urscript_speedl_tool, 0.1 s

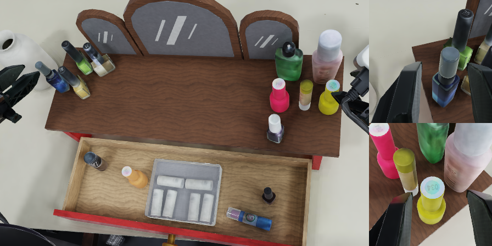R 93 512 233, -54 59 60, 74 0 67, 31. L -371 507 308, 40 43 81, 89 1 -45, 28. Camera 709, -21 91 36, 97 23 0

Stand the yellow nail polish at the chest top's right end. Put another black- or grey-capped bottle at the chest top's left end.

speedl(in_tool([-0.003, 0.002, 0.013, 0.00, 0.00, 0.00]), a=5) # right
rq_move(154) # right
speedl(in_tool([-0.004, -0.001, 0.011, 0.00, 0.00, 0.00]), a=5) # left
rq_move(165) # left
